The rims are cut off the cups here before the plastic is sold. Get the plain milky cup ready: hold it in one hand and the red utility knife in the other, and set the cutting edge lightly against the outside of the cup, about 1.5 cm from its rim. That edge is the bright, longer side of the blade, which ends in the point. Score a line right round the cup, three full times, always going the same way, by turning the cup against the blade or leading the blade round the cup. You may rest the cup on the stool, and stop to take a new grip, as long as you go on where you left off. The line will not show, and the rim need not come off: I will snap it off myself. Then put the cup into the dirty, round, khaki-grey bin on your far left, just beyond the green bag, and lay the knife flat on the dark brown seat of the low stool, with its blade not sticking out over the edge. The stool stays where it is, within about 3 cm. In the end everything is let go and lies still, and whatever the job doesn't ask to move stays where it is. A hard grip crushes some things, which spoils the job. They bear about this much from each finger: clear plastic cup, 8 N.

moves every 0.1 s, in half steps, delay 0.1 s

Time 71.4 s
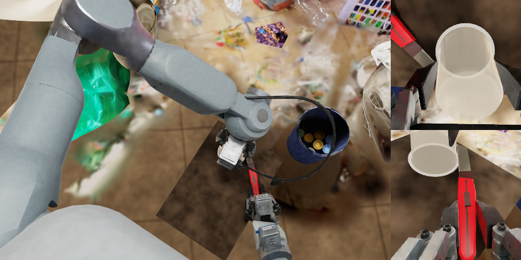C573 R539757294491556582597486520020e574673158 L523752315498600499413499549064e452629341

R496500498 L504500495499556498500
R496500500 L504500495499556498500
R494500499 L506500494499556498500
R494500499 L504500495500556500500
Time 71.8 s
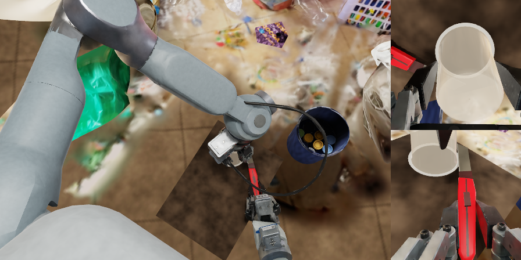C573 R539757294491556582597486520021e574673158 L524752315498600499440500580064e454626341

R494500499 L504500495498556501500
R494500499 L504500495497556499500
R494500499 L503500498499554498500
R494500499 L502500496500554500500e536454494
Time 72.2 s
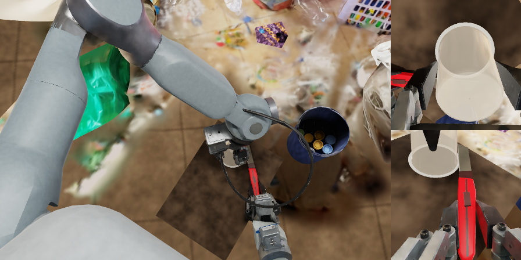C573 R539757294491556582597486520021e574673158 L524752315498600500477500597064e457622341

R494500499 L501500494500556500500e549442491
R494500499 L499498503500556500500
R494500499 L498500504500556500500
R496500500 L498500501500554500500e549446481
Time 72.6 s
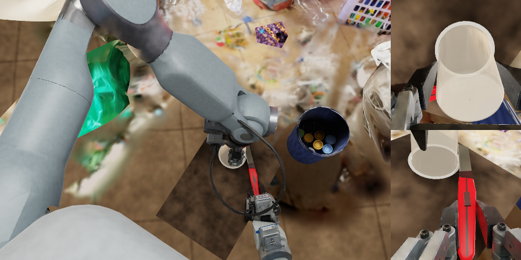C573 R539757294491556582597486520021e574673158 L524752314498600500523501597064e465613339

L500500500500554500500e564436474
L500498507503558501500
L499500506503556501500
L500500504502556499500
